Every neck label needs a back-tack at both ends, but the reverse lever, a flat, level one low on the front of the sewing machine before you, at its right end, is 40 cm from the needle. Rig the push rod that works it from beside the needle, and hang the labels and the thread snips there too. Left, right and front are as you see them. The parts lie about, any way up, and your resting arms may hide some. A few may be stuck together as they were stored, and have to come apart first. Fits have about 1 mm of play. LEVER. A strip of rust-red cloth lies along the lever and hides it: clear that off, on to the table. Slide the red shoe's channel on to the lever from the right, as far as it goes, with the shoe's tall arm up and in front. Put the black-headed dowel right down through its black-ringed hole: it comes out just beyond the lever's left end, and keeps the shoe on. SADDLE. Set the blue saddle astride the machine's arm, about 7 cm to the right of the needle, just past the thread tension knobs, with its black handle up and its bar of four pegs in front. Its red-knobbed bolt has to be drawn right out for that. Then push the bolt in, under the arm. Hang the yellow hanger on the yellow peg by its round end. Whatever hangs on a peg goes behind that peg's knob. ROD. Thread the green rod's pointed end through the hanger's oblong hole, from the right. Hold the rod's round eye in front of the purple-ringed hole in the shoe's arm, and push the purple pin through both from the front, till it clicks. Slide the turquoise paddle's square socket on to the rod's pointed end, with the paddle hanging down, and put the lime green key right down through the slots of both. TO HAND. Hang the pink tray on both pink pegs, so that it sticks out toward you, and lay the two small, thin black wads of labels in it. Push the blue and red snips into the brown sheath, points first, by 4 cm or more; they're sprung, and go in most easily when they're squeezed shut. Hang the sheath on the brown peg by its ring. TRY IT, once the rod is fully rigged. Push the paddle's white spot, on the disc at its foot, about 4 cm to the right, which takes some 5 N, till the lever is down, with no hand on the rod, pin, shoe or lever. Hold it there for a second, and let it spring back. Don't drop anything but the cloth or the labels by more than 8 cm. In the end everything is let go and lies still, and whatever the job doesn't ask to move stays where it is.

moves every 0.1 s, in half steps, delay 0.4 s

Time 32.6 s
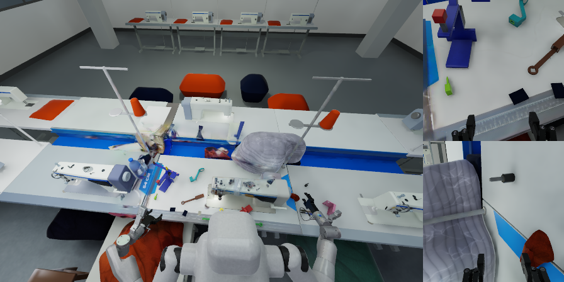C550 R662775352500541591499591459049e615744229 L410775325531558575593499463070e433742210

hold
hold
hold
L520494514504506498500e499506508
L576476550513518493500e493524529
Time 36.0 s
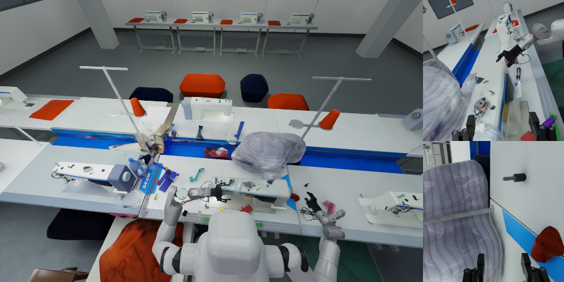C550 R662773351501541591500591459049e615743227 L528721336599515506501532405070e431759279

L573548450524530534500e522432594
L558560457526528535500e521426586
L543572467528524537500e521420578
L524580481528520539500e518416569
L510584495529516541500e519414560
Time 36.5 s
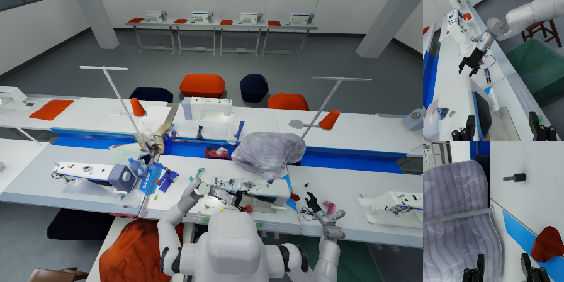C550 R662773351501541591500591459049e615743227 L552726323591536481466543417070e436748303

L495584513528512539500e518416550
L484578522528510537500e514420541
L475570533526506535500e514424533
L470560537524504532500e511432525
L468550540521502526500e508442517
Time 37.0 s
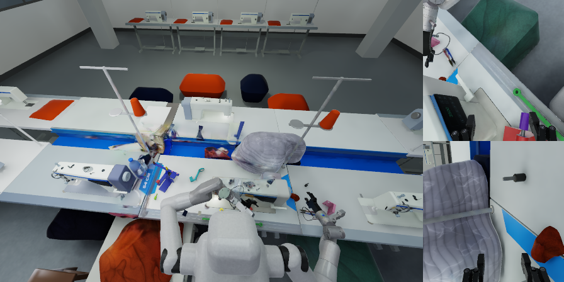C550 R662773351501541591500591459049e615743227 L559748318567572480435543438070e441727322

L470538535516502520500e505452513
L477526529512500517500e505464510
L486514520509500509500e505478506
L495506509e502492502
L498502504
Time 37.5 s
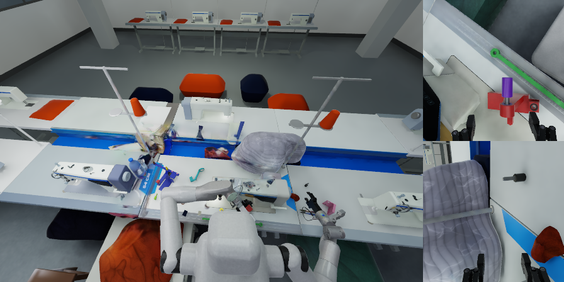C550 R662773351501541591500591459049e615743227 L553762326547588492423537448070e443712328

L498502502
hold
hold
L502512500500500502475
L506520497500500502475
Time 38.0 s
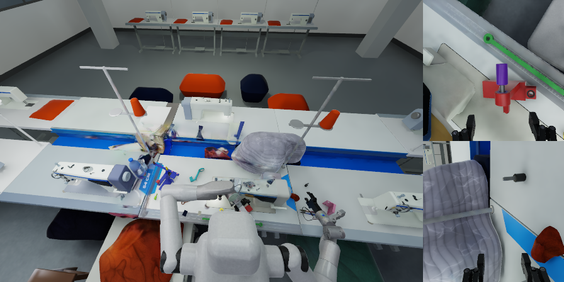C550 R662773351501541591500591459049e615743227 L551764329543590496421535450070e444708329

L508522495500500500483
L508520495500500500495e509482505
L506520495e509476505
L504518502
L504516498
L506514497
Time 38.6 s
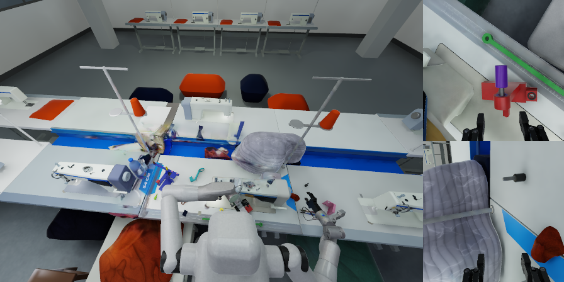C550 R662773351501541591500591459049e615743227 L552768328543590496421535450045e445709329

L506514497
L506512497e510492503
L506510497e508490503
L502508502
L504508500
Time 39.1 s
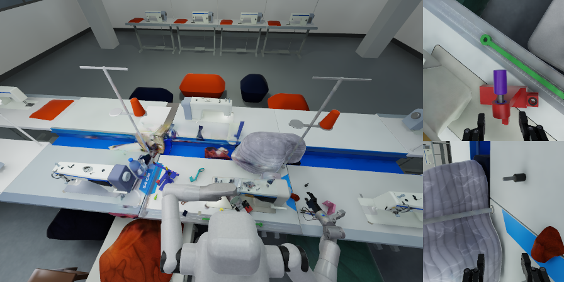C550 R662773351501541591500591459049e615743227 L553772328542591497420535450044e447707330

L504508500
L504508498
L504508498
L504508498
L504508500
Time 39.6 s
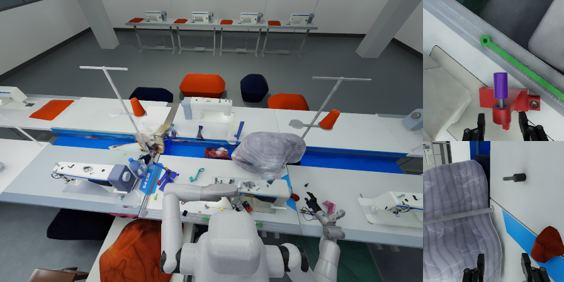C550 R662773351501541591500591459049e615743227 L554774328542591497420535450044e448706330

L504510500
L504510500
L504510498
L504508498
L504506498
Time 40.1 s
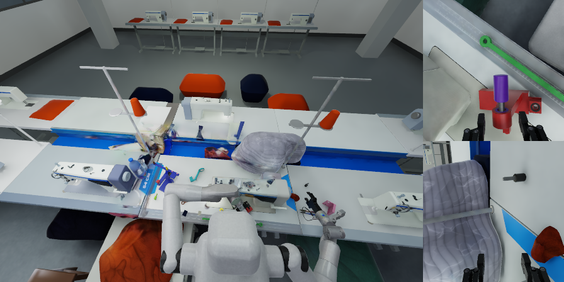C550 R662773351501541591500591459049e615743227 L555776328542591497420535450044e449707330

L502502500500500502469
L502502500500500502469
L500500500500500500480
L500500500500500500488
L500500500500500500488
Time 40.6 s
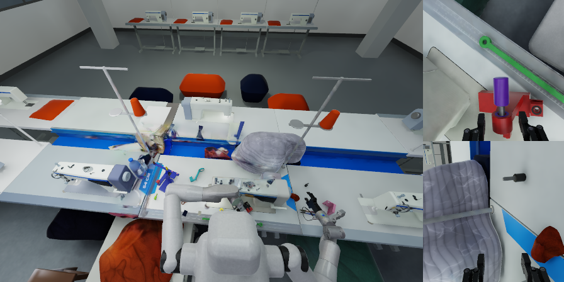C550 R662773351501541591500591459049e615743227 L555777328542591497420535450039e450708330

L500500500500500500488
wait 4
R500500498e498500498
R497502494502500496500e497496490
R493504489503498490500e498490482
R486510481500494486500e499482472
R479512476500492484500e498478466
R471512471502488482500e498472460
R458512466504484479500e497466456
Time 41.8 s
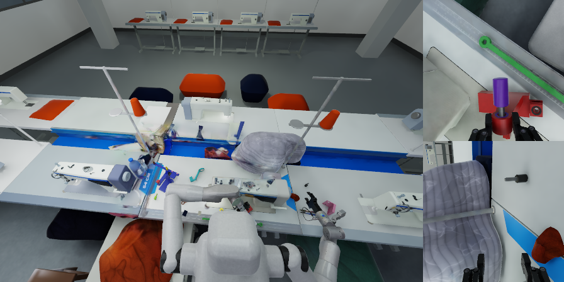C550 R662772350501539592502592461049e614743226 L555777328541591497420534450026e450708330

R447514459504480479500e497460452
R433514453504476481500e495454452
R420514448504472481500e495448452
R409514441502468484500e495444454
R398512435503466488500e495442456
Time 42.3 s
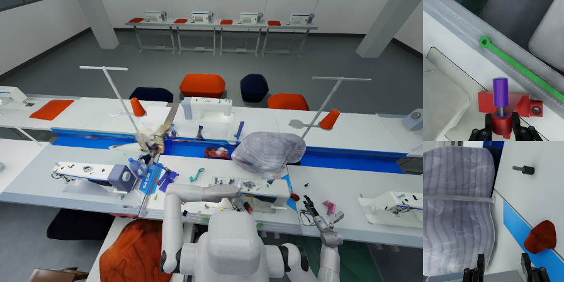C550 R655773344498535594523591466049e614736217 L555777328541591497420534450026e450708330

R392510429503464492500e496440460
R389508422502462496500e496442464
R391504419500462500500e497442470
R397500419500464502500e497446474
R407496422500466504500e498450480
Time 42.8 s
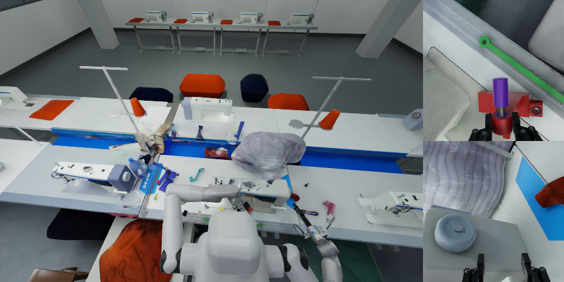C550 R632774331476530592544588482049e613724206 L555777328541591497420534450026e450708330

R420494428499472506500e498456484
R435494439499478506500e497462488
R451494453499482506500e497472492
R471496471498490504500e500484496
R489500487e500492498
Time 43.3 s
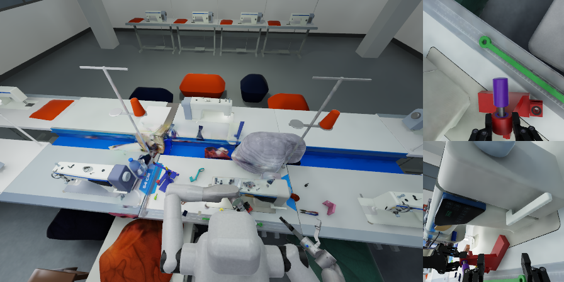C550 R604773310445528579547588501049e612711200 L555777328541591497420534450026e450708330

R495500494
hold
hold
hold
hold
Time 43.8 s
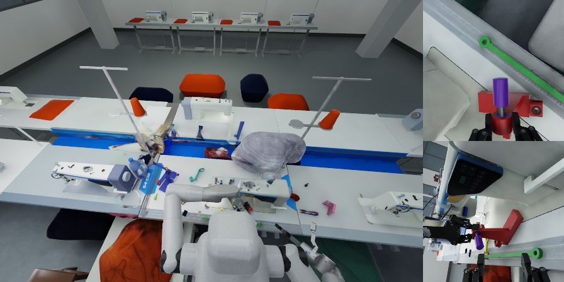C550 R598772304438527574544590505049e612706199 L555777328541591497420534450026e450708330

R461504514504486496500e517510512
R384506539513458487500e551526543
R330496551522438481500e576536568
R357486536521448486500e565528563
R433488515511476493500e532512533
R484496504504494498500
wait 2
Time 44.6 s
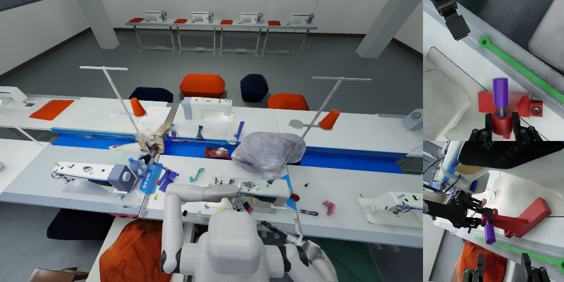C550 R575773310422528556549584525049e620710206 L555777328541591497420534450026e450708330

hold
R492504505500498500487
R485508512502498502487
R483510514502498502492
R485510514
R485508512502500500500
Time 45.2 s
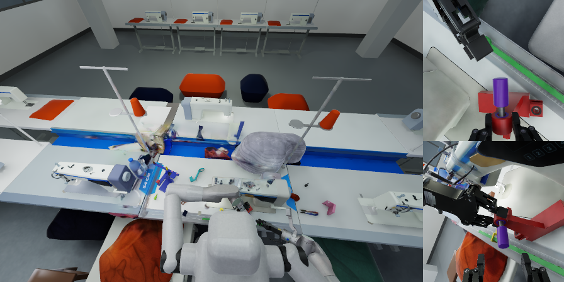C550 R569772311419528552548582531044e624712210 L555777328541591497420534451026e450708330

R487506511
R493504507502500502500
R495504507
R493506507
R491504507
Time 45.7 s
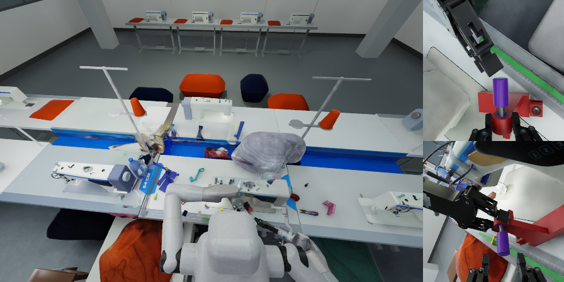C550 R565774314418526551547582533037e625716212 L555777328541591497420534451026e450708330

R493502507
R493502507
R493502507
R492502505
R494502503
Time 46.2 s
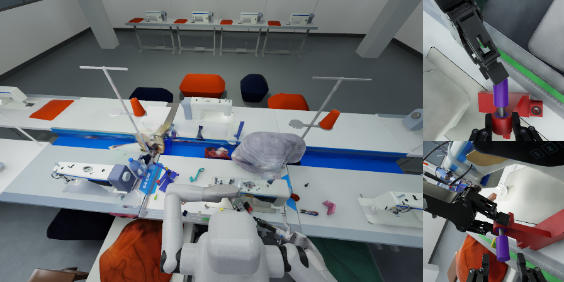C550 R563775315418525552547582534037e625718213 L555777328541591497420534451026e450708330

R494502503
R494500505
R494500505
R494500503
R494502503
